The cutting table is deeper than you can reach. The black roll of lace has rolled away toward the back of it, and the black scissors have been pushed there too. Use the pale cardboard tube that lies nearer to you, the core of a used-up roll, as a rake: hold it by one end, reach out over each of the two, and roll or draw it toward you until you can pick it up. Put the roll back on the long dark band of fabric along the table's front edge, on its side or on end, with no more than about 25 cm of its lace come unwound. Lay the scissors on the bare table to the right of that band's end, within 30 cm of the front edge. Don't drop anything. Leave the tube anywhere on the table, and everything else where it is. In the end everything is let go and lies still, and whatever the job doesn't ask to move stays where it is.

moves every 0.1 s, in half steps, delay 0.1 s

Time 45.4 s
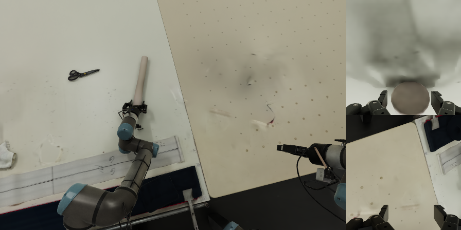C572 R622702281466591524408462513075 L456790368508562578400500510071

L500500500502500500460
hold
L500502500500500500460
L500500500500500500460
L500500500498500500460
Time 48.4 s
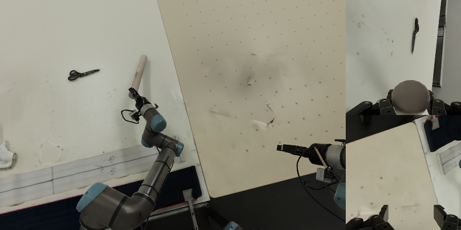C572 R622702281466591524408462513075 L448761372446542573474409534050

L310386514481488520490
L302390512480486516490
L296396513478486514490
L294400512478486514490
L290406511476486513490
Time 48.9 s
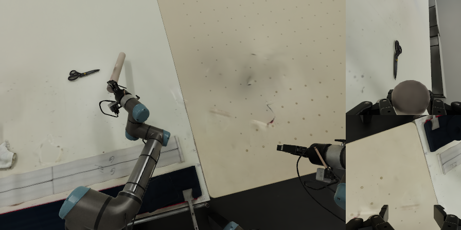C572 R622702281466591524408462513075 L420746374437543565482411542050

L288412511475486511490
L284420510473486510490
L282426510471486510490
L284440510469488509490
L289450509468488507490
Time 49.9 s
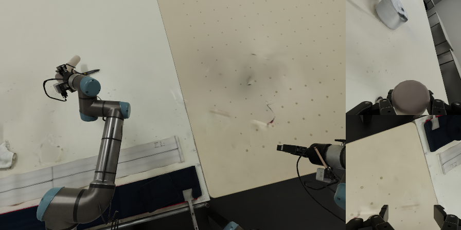C572 R622702281466591524408462513075 L363728378426552543484424563050

L482494500
L490496500
L494496499
L496498499
hold
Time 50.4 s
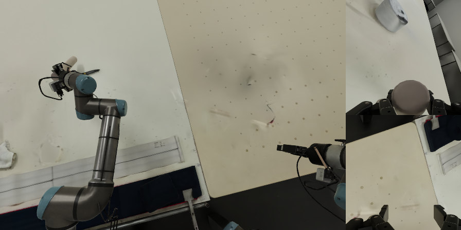C572 R622702281466591524408462513075 L360728378426552542484425564050

hold
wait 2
L502518500
L502540500498500500490
L504556499
L505570497496500499490
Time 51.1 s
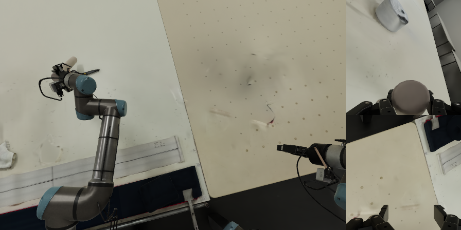C572 R622702281466591524408462513075 L359729378426552542484425564050

L511560470
L517544442
L525524418
L528508398
L530506388
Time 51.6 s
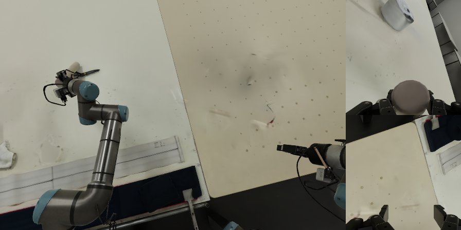C572 R622702281466591524408462513075 L361737372426553541483426565051

L531504384
L533502376
L534500370
L536500362
L537498355
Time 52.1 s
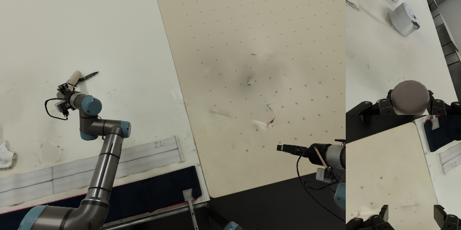C572 R622702281466591524408462513075 L366738355426553541483426566051

L539498349498500500490
L540498345
L540498343
L540500343
L540500343
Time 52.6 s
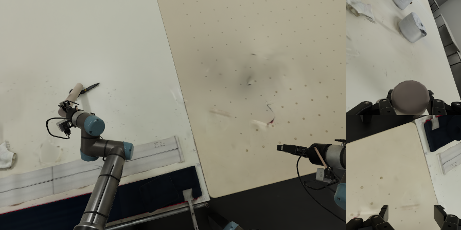C572 R622702281466591524408462513075 L371737332426554540483427566051

L540500343
L540500343
L540500343
L540500343
L540500343
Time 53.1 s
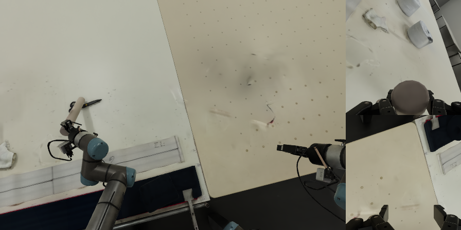C572 R622702281466591524408462513075 L377738309426554540483427566051

L540498345
L539498347
L528474385
L519450424
L509432463504500501490
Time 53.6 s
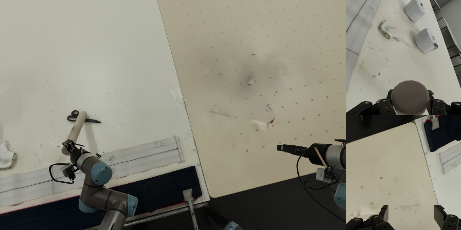C572 R622702281466591524408462513075 L383737287426554540483427566051

L503420488
L500436498
L502454502
L502472502
L502484502
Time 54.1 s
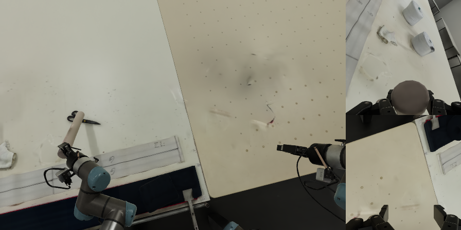C572 R622702281466591524408462513075 L384728284426553541483426565051

L502492502
L500494502
hold
hold
hold
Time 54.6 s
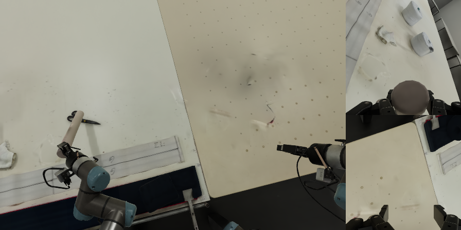C572 R622702281466591524408462513075 L384726284426553541483426565051

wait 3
L474502506506498499490
L447502517513496499490
L401508531521492497490
L363516542530488495490
L337536551535486492490
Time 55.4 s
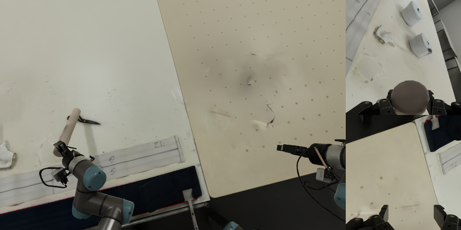C572 R622702281466591524408462513075 L378726286426551543482423561051

L321556555539486491490
L319582555539486491490
L322602553540486489490
L331624549538486488490
L342638546536488488490
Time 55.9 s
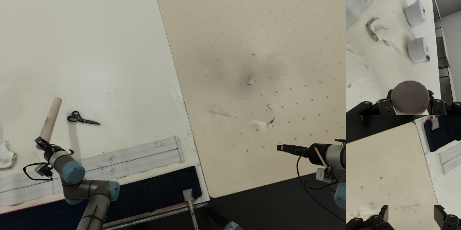C572 R622702281466591524408462513075 L353735294425546547474414543051

L362646536537486480490
L381650528537486472490
L413650513542480452490
L440650503548476433490
L464642494552474417490
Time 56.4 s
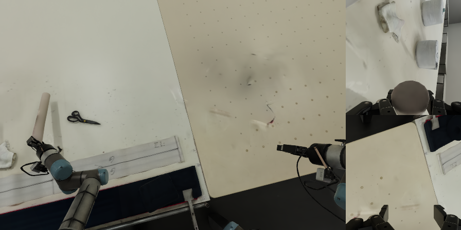C572 R622702281466591524408462513075 L333756300427547550460412523051

L482634488555474404490
L493620486556476398490
L499608485558478392490
L503596486557482394490
L505586489557484396490
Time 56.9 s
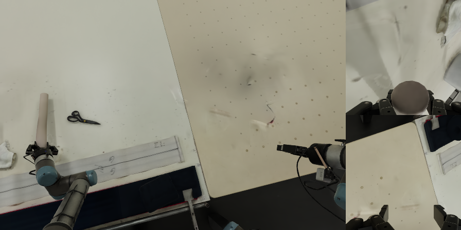C572 R622702281466591524408462513075 L329775299447562558421439493051

L504574491550488407490
L503562495544492416490
L503550497537496430490
L502540498529498443490
L500528498521498462490
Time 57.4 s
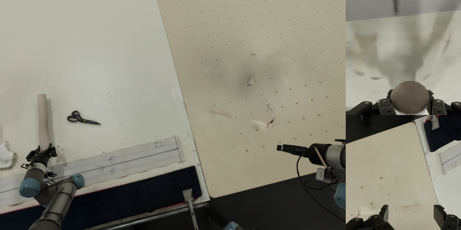C572 R622702281466591524408462513075 L330786298474564572404485478051

L500518498514500476490
L500512498507500487525
L500508500504500493525
L500506500501500496525
L500504500500500498525
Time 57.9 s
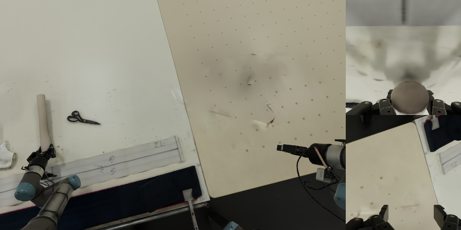C572 R622702281466591524408462513075 L330788297482561577403499477053

L500504500500500498520
L500502500500500500506
L500502500
hold
hold
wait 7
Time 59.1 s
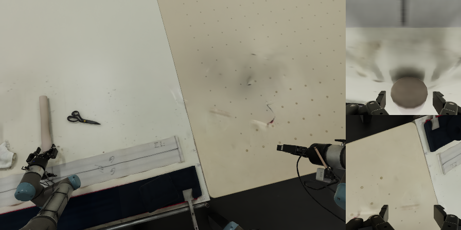C572 R622702281466591524408462513075 L330789297482561577403500477075

hold
L501468494498498498500
L502438490497496495500
L512398492492490492482
L519368496487482487482
L544388524476468478482
L566414550466456470490
L589450578456444461495
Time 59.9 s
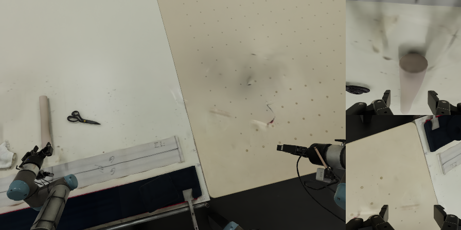C572 R622702281466591524408462513075 L332775298480567572405504470060

L604474600450436458500
L616492611445430454500
L623500616443426452500
L627504619441426452500
L627508619439424451500
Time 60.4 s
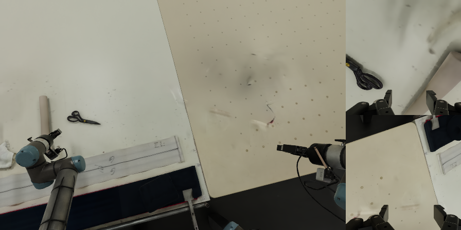C572 R622702281466591524408462513075 L347772313479587544422513439057

L627508619441426452500
L625508617441428452500
L609508599450438460500
L592506583459448466500
L564506554472464477500
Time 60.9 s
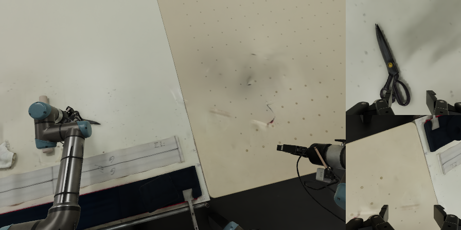C572 R622702281466591524408462513075 L366773331493599511453506412057

L540504532483478486500
L523504516490488491500
L511502507495494497500
L505502503
hold
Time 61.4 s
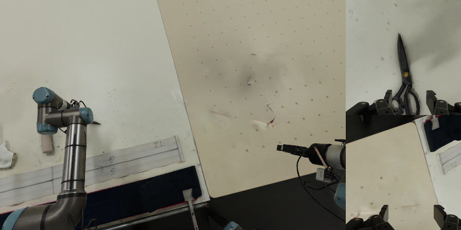C572 R622702281466591524408462513075 L372774336500600500464500407057

hold
hold
hold
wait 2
L502522500
L504546501
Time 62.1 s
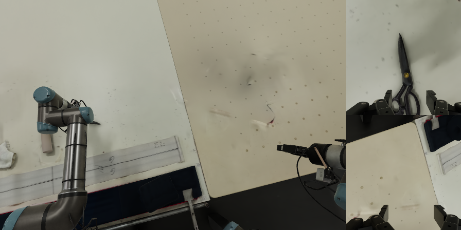C572 R622702281466591524408462513075 L372774337500600500464500407057

L508568502
L508584502
L508582502
L506576501
L504568501
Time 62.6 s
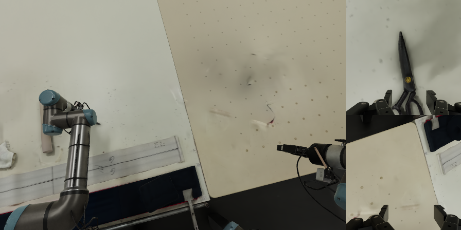C572 R622702281466591524408462513075 L373783337500600500464500407057

L502562500
L500546498
L500530498
L500518498
L500510500
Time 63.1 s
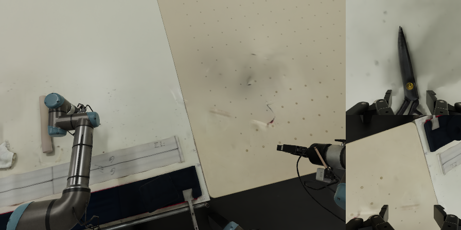C572 R622702281466591524408462513075 L373791337500600500464500407057

L500506500
hold
hold
hold
hold
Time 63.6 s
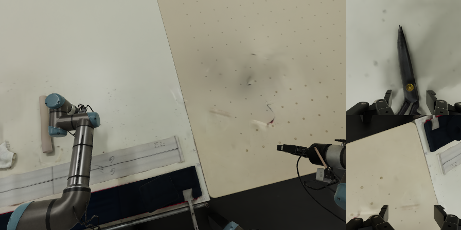C572 R622702281466591524408462513075 L374792337500600500464500407057

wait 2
L500498500500498500460
L500498500500498500460
L500498500500498500460
hold
L500498500500500500460
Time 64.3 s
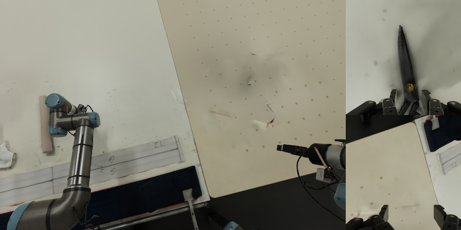C572 R622702281466591524408462513075 L373792337500600500465500406036

L500498500500500500471
L500498500500500500472
L500498500500500500472
L500498500500500500472
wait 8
L500470500
L500442500
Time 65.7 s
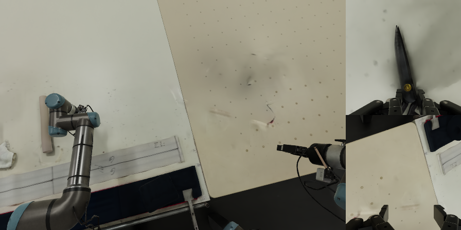C572 R622702281466591524408462513075 L374792337500600500465500406027

L506410499
L511388496
L548396486
L584410474
L637438460
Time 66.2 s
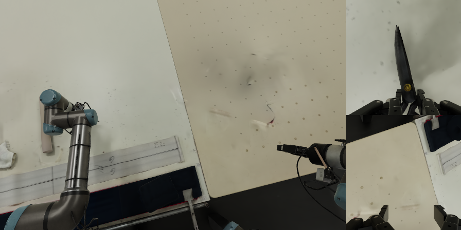C572 R622702281466591524408462513075 L376779336500600500465500406027

L677464446
L705482438
L722494434
L732500430
L734502429
